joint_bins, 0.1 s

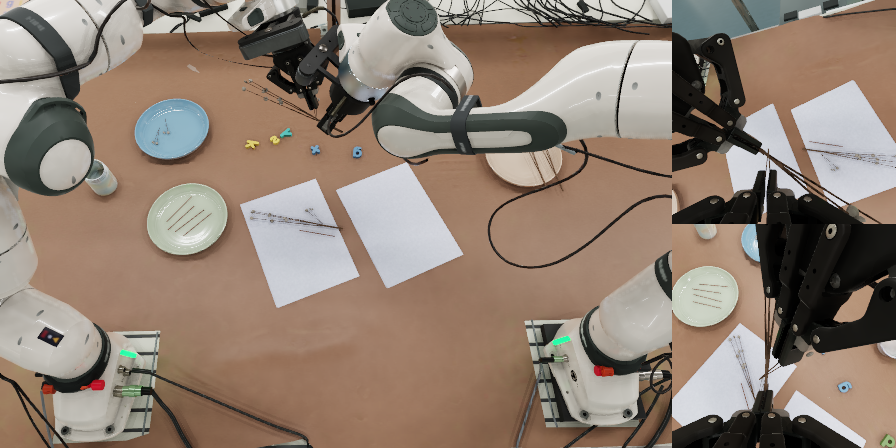R joints 22 3 34 -114 -3 141 1, 381 24 347, 22 34 -91, 83 -55 -1, 3. L joints -25 23 -12 -82 -28 92 151, 424 53 358, -50 -31 -81, -2 94 -34, 7. Camera -238 22 1154, 44 -1 -90, -3 -100 -1

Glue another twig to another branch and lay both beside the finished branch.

126 127 128 126 140 128 122 0 128 128 128 128 128 128 128 0
